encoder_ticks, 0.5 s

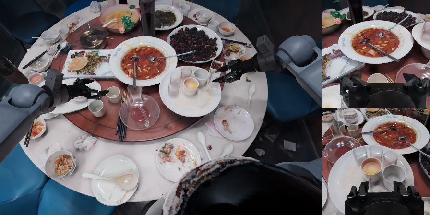R joints -125 9 102 102 51 -39 -55, 452 -392 261, 50 48 -72, 69 -72 0, 54. L joints 124 48 -76 -82 -93 11 31, 642 85 233, 38 -68 -63, -88 -48 -1, 94. Camera 91 48 886, 45 -21 -87, -43 -90 0
629,2151,3212,3212,2634,1609,1425,54,3461,2596,1178,1116,992,2176,2396,94

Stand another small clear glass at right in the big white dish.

631,2142,3210,3224,2645,1605,1441,37,3540,2459,1209,1137,1103,2039,2480,94
